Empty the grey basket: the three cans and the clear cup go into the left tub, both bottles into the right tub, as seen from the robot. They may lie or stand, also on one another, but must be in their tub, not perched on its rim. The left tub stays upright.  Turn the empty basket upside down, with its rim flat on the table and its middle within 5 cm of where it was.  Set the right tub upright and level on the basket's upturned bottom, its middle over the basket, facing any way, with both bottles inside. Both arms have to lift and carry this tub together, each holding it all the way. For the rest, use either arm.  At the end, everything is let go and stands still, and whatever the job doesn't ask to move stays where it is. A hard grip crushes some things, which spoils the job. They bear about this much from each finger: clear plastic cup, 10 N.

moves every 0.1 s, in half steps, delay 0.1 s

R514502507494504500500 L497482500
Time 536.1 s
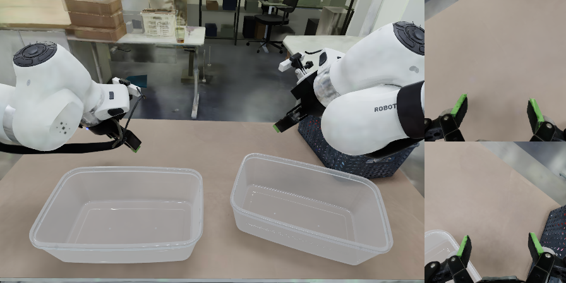C537 R556593396477579557575477562085e612501263 L446615394518589542585507448084e402502271

R527504513490508498500 L496462501
R561506532479516497480 L487418498
R582510543469522495480 L479390494499502498500
R603510552461526494483 L454390477497514497500
R601508556461528494493 L433410462495524494500
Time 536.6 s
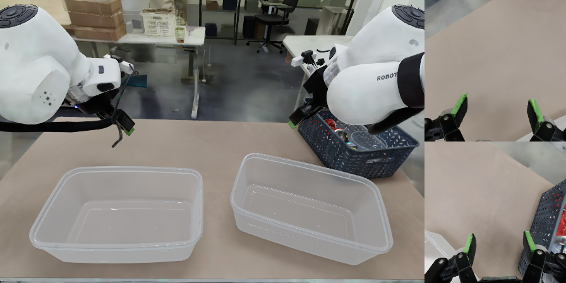C537 R573596404487590542584487553064e611501271 L441595393520589542583507445084e396504259

R602512554461528494500 L409434449494530490500
R605512555461528494500 L399440441492536488500
R605510555461528494500 L394442435491540487500
R605508555461528494500 L395440440492540488500
R589508548465524493500 L407446448494534490500
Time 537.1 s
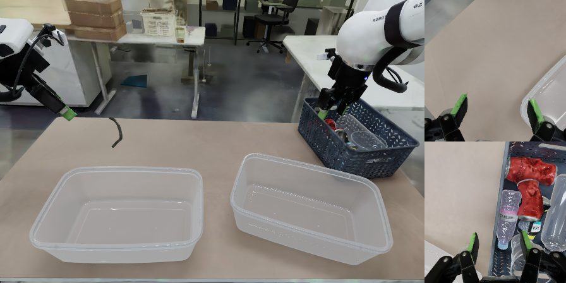C537 R601600416499600510595498531064e608502293 L415579378539588527562496422084e379513242

R573506542469520495500 L418454454493530492500
R545500527480514496500 L447470469496522495500
R530496516489508499500 L466480482497514497500
R510496505 L489494494
L495498497
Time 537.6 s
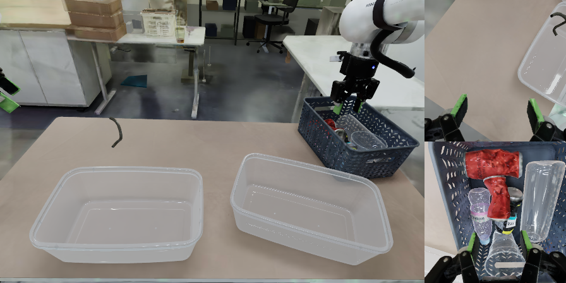C537 R613601423501600493598500520064e608508310 L402572371547587517548491413084e373517238

hold
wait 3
R500516500
R500532497
R502562496500502500500
R502576496
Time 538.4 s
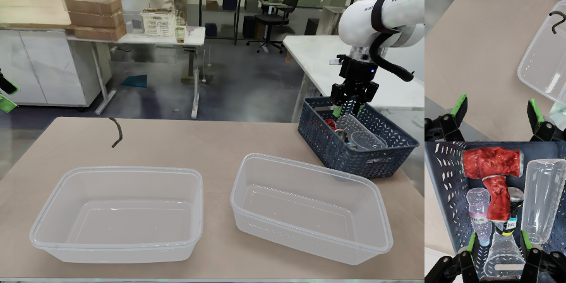C537 R613607422501600493598500520064e608508311 L402572371547587517548491413084e372517238

R503574497
R502564499
R500542497
R500530497
R502516499
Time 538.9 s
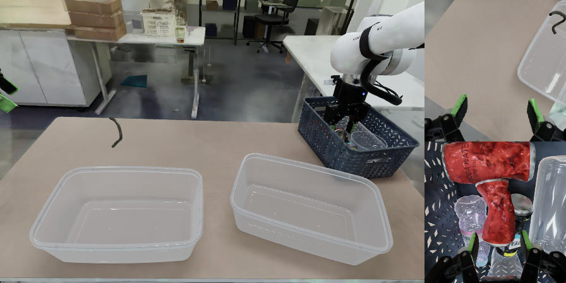C537 R613621421501600493598500519064e607510315 L402572371547587517548491413084e372517238

R500512500
R500506500500500500460
R500504500500500500460
R500500500502500499460
R500500500502500499460
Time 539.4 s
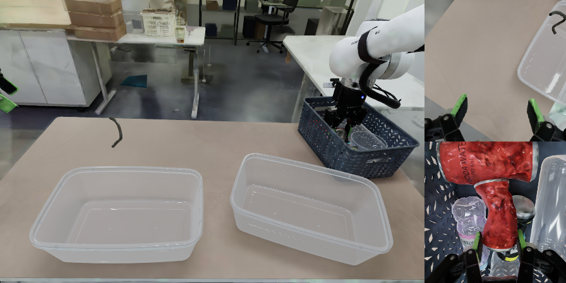C537 R613623421501600493598500520050e607510315 L402572371547587517548491413084e372517238

R500500500502500499460
R502500499500500500460
R502500499500500500460
R502488499
R502476499
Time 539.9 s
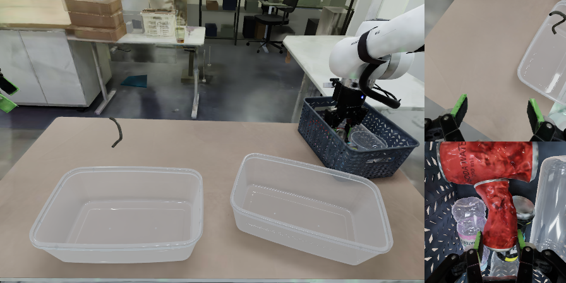C537 R613622421501600493598500520050e607510314 L402572371547587517548491413084e372517238

R503438495
R509410492
R509388489
R511390491
R501402489
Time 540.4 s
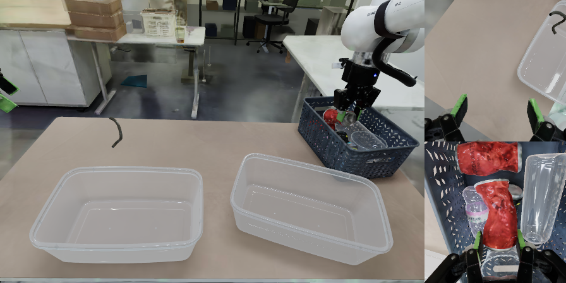C537 R615598420501600493598500520050e608506306 L402572371547587517548491413084e372517238

R494408484
R462434472501502502490
R437456464504502505490
R406492452504502507490
R393506447504502507490
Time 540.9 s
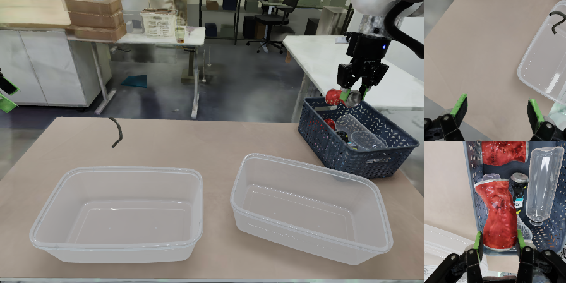C537 R603585413498600495598503519050e608503297 L402572371547587517548491413084e372517238

R385514443507502508490
R384512445507502508490
R387512442507502508490
R385512443507502508490
R384514445507504508490
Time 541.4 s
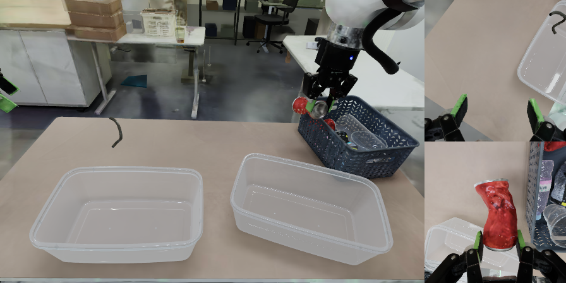C537 R572588398491600500598509518050e607501284 L402572371547587517548491413084e372517238

R387512442505504509490
R386512445505502509490
R386510445507502508490
R386512445507504508490
R386510445507504508490
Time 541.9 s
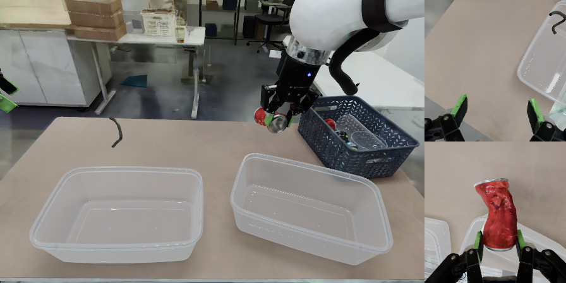C537 R539590382484599505597515516050e606500276 L402572371547587517548491413084e372517238

R385512446505502509490
R385512446505502509490
R385512446505502509490
R385512446507502508490
R383512447507502508490
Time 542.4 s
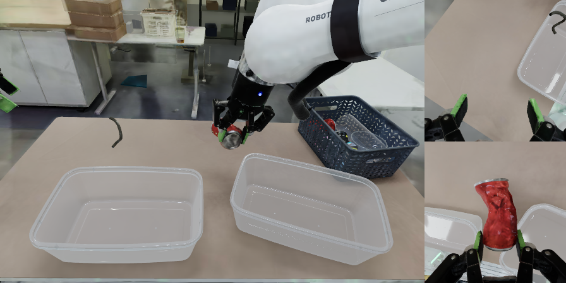C537 R511593369477597510596521516050e602500276 L402572371547587517548491413084e372517238

R385512449507504508490
R383512450504504507490
R382510449504502507490
R383508450507502508490
R383510450507502508490
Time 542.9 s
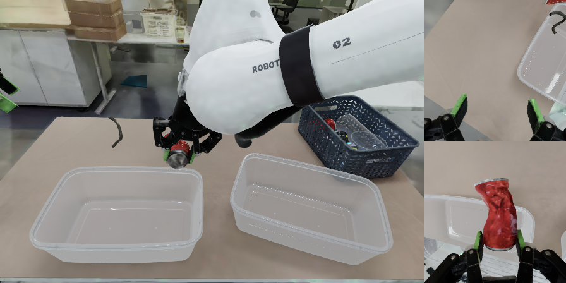C537 R481595354470594514595528515050e595502282 L402572371547587517548491413084e372517238

R383512447507504508490
R383510450505504506490
R382510452507502508490
R380510450507502508490
R394510457505502506490
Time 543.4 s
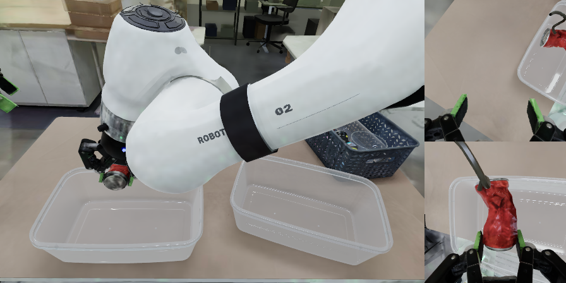C537 R448599338463591520593534515050e582507292 L402572371547587517548491413084e372517238

R408508463504502505490
R441502480503502503490
R463502487503502503490
R487500498
R496498501
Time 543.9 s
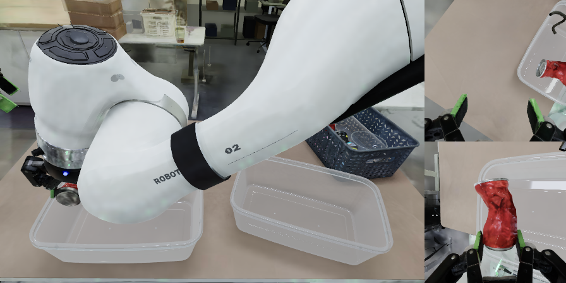C537 R436599333461590522592536515050e573511297 L402572371547587517548491413084e372517238

hold
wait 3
R498510501
R498522501
R497550500
R498568501
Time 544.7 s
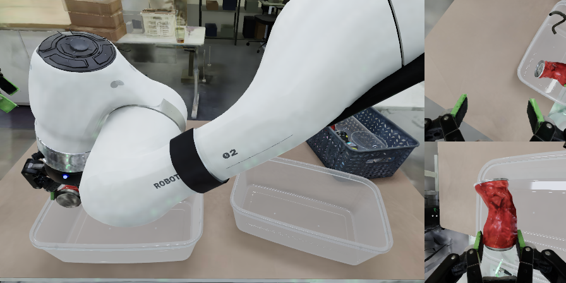C537 R436606334462590522592536515050e571513299 L402572371547587517548491413084e372517238

R498584501
R498584501
R498576501
R498568501501502502490
R500548503
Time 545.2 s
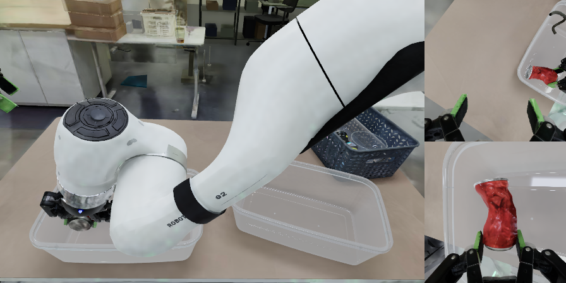C537 R436624334462590522592536515050e566518302 L402572371547587517548491413084e372517238

R499536498
R500518500
R500512500
R500506500500500500514
R500506500499500498512
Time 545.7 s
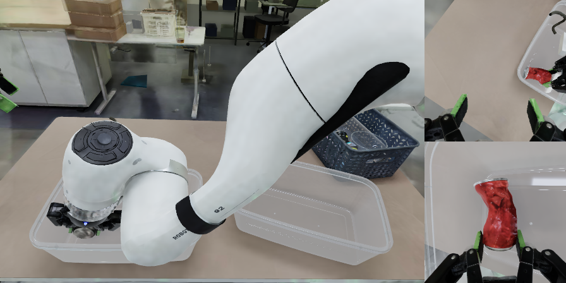C537 R436629334461589522592536515053e563520303 L402572371547587517548491413084e372517238

R500506500499500498512
R500504500500500500506
hold
hold
hold
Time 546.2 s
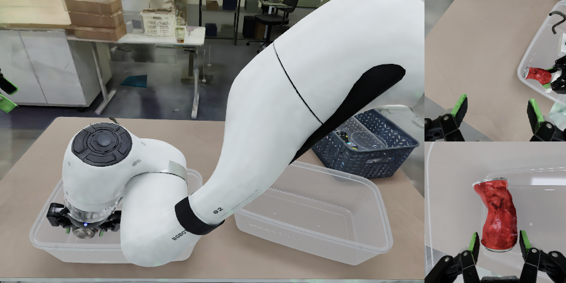C537 R436630334462590522592536515062e563520303 L402572371547587517548491413084e372517238

R507486496
R512472492
R521438487
R525416486
R526390491
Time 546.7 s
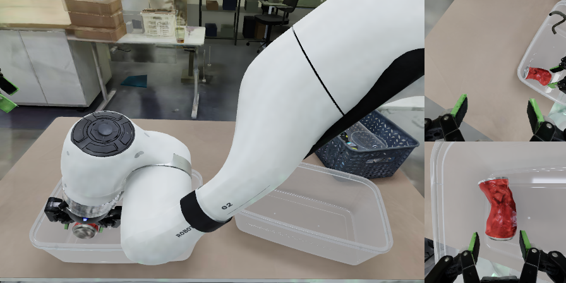C537 R439616332461589523592537514062e570514298 L402572371547587517548491413084e372517238

R523380493
R539400503
R560424512496498495500
R594466527495498497500
R615486535495498497500
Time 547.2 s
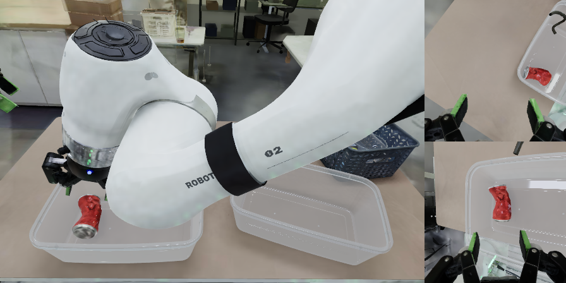C537 R451596335462590521593535514062e584505288 L402572371547587517548491413084e372517238

R629502539495498497469
R628502538493496498469
R628502538493496498471
R630504541495496497481
R629504539495496497491
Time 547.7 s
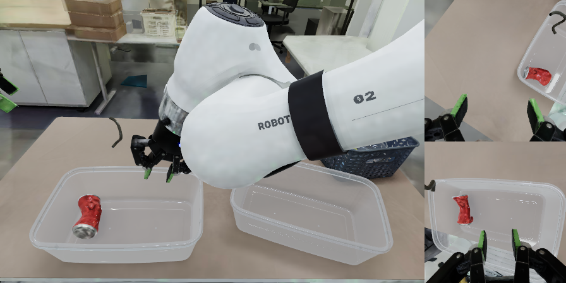C537 R485596346465592517593533514031e601501274 L402572371547587517548491413084e372517238

R626502539495496497500
R626502539495496497500
R628502538495498497500
R626502539495498497500
R627502541495496497500
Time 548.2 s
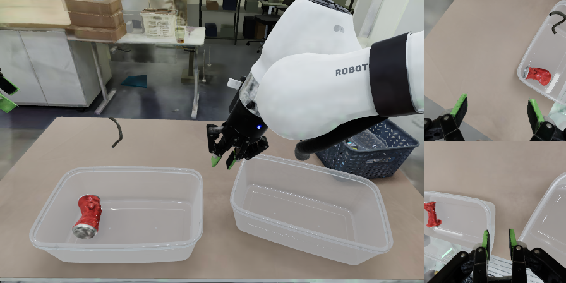C537 R518597358468594513594531514031e613501265 L402572371547587517548491413084e372517238

R625502540495496497500
R627504541494496500500
R627502541496496498500
R627502541495496497500
R626502542495498494500
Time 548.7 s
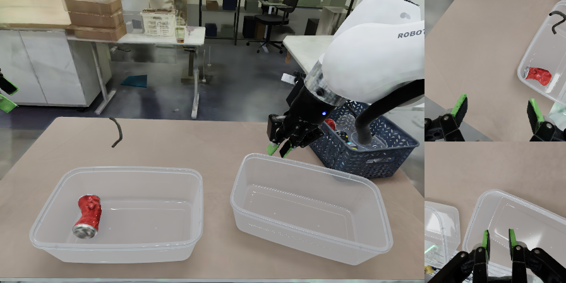C537 R551597369469595508594529515031e620502261 L402572371547587517548491413084e372517238

R624502543495498497500
R624502543495496497500
R624500543495496497500
R626500545495496497500
R626500545495496497500
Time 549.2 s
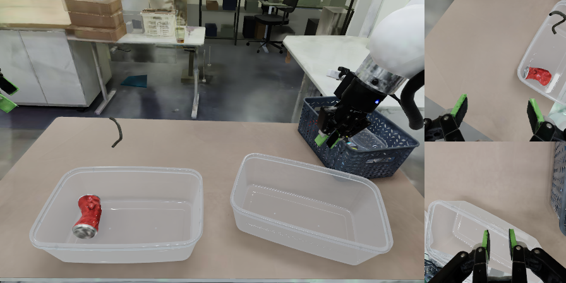C537 R584598380472596504595527515031e620502265 L402572371547587517548491413084e372517238

R626502545493496495500
R624500546493496495500
R621500546495496497500
R624500546493496498500
R611500539493496498500
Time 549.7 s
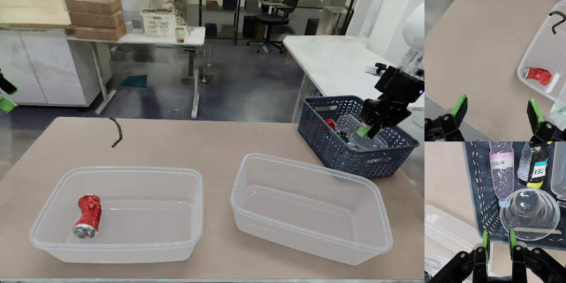C537 R621599393476597498596524516031e618501278 L402572371547587517548491413084e372517238

R598500537
R562500526
R540498516
R511498506
hold
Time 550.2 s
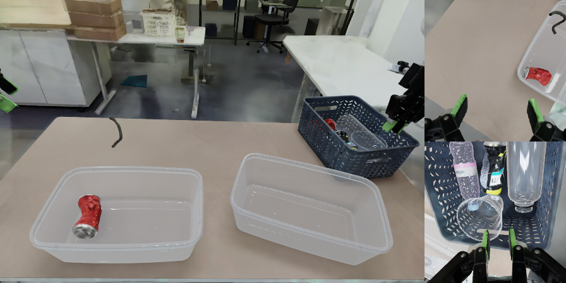C537 R633599398476597497596524516031e617501288 L402572371547587517548491413084e372517238

hold
hold
hold
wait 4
R496520501
R491540502
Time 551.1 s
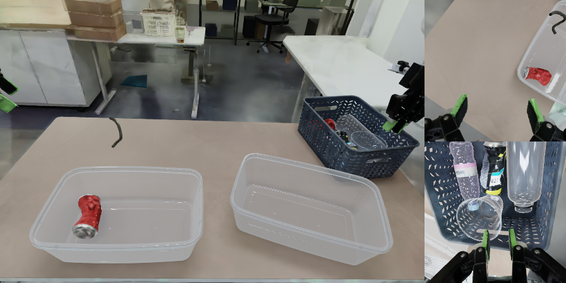C537 R633599397476597496595525516031e616502289 L402572371547587517548491413084e372517238

R487560503
R486562502500500497500
R489544499
R492530499
R496514501
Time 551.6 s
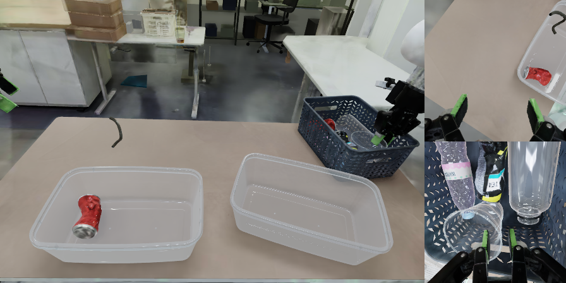C537 R630612398477597496596524516031e615502293 L402572371547587517548491413084e372517238

R497512500
R497508500500500500477
R497504500501500502477
R498500501501500502479
R500500500500500500490
